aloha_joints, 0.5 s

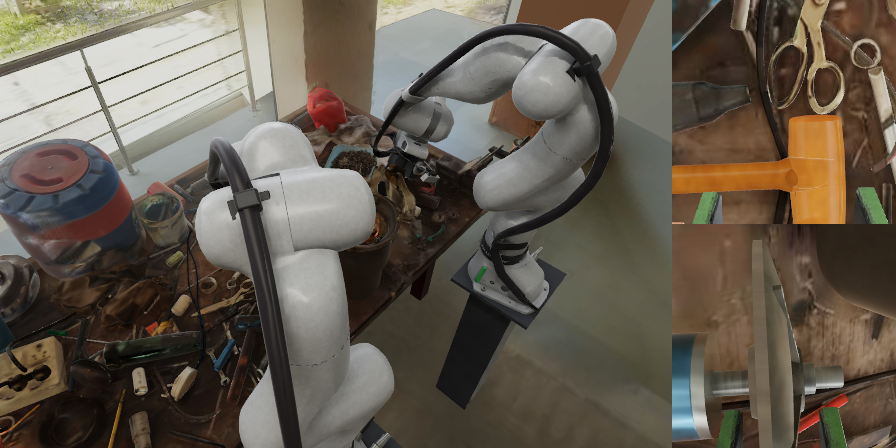R joints -39 -18 39 -161 60 124 134, 337 -246 134, -2 56 -83, -2 83 56, 40. L joints -17 6 -17 -129 20 125 -137, 440 112 164, 4 27 -96, 100 2 4, 65. Camera -222 543 1056, 47 -50 -73, -73 -69 0
[-0.300, 0.096, -0.302, -2.248, 0.345, 2.178, -2.391, 0.72, -0.682, -0.321, 0.689, -2.805, 1.044, 2.170, 2.335, 0.44]

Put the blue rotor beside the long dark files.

[-0.300, 0.096, -0.302, -2.248, 0.345, 2.178, -2.391, 0.71, -0.705, -0.399, 0.630, -2.785, 0.977, 2.071, 2.354, 0.44]
